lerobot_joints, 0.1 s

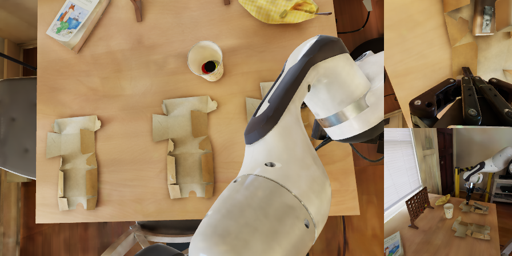R joints -19 54 -16 -79 38 116 -49, 618 -277 18, 2 40 -92, 3 92 40, 1. Camera 459 -200 848, 12 24 -96, 2 -97 -24
{"j1.pos": -19.3, "j2.pos": 54.5, "j3.pos": -15.6, "j4.pos": -79.0, "j5.pos": 37.7, "j6.pos": 115.8, "j7.pos": -48.7, "grip.pos": 1}

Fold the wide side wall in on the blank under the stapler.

{"j1.pos": -11.4, "j2.pos": 44.6, "j3.pos": -19.8, "j4.pos": -93.1, "j5.pos": 33.3, "j6.pos": 124.7, "j7.pos": -45.5, "grip.pos": 47}
